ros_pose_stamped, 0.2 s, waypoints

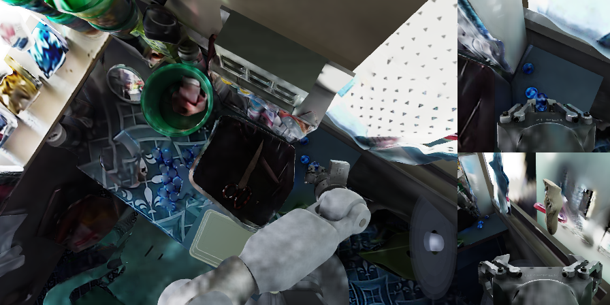R 297 -458 288, 75 33 -57, 38 -92 -3, 102. L 569 28 82, 33 -4 -94, -13 -99 -1, 20. Camera 562 232 986, 6 7 -100, 0 -100 -7
right_pose: {position: {x: 0.2970, y: -0.4584, z: 0.2883}, orientation: {x: -0.871, y: -0.165, z: -0.451, w: 0.104}}
right_gripper: {position: 0.1018}
left_pose: {position: {x: 0.5691, y: 0.0278, z: 0.0817}, orientation: {x: 0.983, y: -0.065, z: 0.170, w: 0.008}}
left_gripper: {position: 0.0198}

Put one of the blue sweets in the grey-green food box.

left_pose: {position: {x: 0.5561, y: 0.0221, z: 0.0867}, orientation: {x: 0.983, y: -0.073, z: 0.170, w: 0.012}}
left_gripper: {position: 0.0085}
